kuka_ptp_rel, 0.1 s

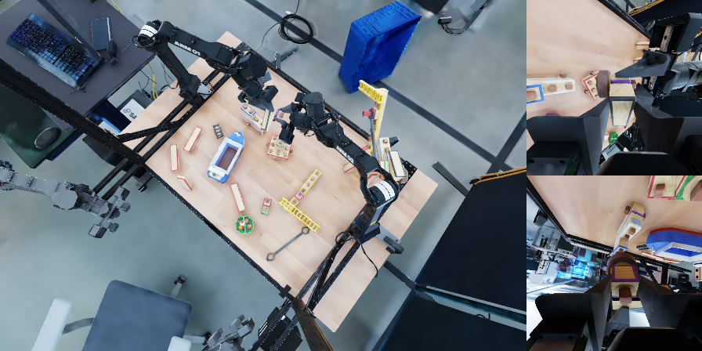R joints -19 109 79 -3 -27 150, 121 67 191, -14 85 -51, -94 -28 -20, 31. L joints 21 74 61 -32 10 -79, 101 103 223, 9 -70 -71, 6 -71 70, 31. Camera -271 -193 1109, 18 16 -97, 65 -76 0

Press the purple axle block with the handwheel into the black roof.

R: GRIP(0.0)
L: PTP_REL {A1 -0.35, A2 0.14, A3 0.18, A4 0.01, A5 -0.28, A6 -0.21}
L: GRIP(0.0)
